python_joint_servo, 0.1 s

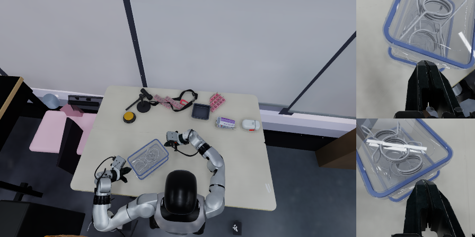R joints -86 -22 61 36 44 23 60, 315 98 144, -15 80 -58, 98 18 0, 0. L joints 41 67 62 -25 -49 58 -65, 171 273 139, 48 -51 -71, -51 -82 24, 0. Camera -98 10 1175, 49 3 -87, 6 -100 1
right.servo_j([-1.504, -0.390, 1.058, 0.627, 0.763, 0.406, 1.055])
right.gripper.move(0.000)
left.servo_j([0.709, 1.169, 1.084, -0.437, -0.860, 1.005, -1.133])
left.gripper.move(0.000)

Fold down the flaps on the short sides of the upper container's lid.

right.servo_j([-1.500, -0.383, 1.061, 0.625, 0.758, 0.406, 1.059])
left.servo_j([0.723, 1.181, 1.079, -0.429, -0.888, 0.971, -1.131])
